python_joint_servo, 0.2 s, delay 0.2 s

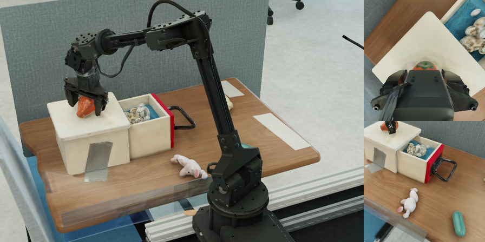R joints 28 23 -1 -11 54 77, 372 178 122, 25 -1 -97, -65 -74 -16, 55. Camera -651 341 725, 79 -29 -53, -34 -94 1
arm.servo_j([0.496, 0.404, -0.025, -0.195, 0.940, 1.339])
arm.gripper.move(0.055)

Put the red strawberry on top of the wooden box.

arm.servo_j([0.519, 0.233, -0.003, -0.183, 1.085, 1.330])
arm.gripper.move(0.056)
